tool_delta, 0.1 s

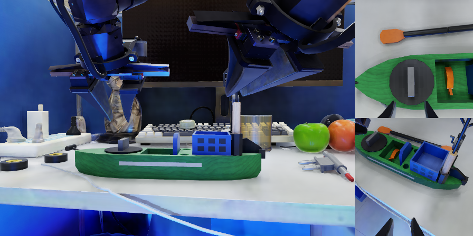R 67 -20 289, -30 58 76, 93 0 37, 17. L -92 11 422, 5 82 57, 99 1 -11, 26. Camera 111, 0 4 100, 100 0 0

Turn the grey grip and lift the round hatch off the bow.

R500500500500500500499 L499499501500500500499
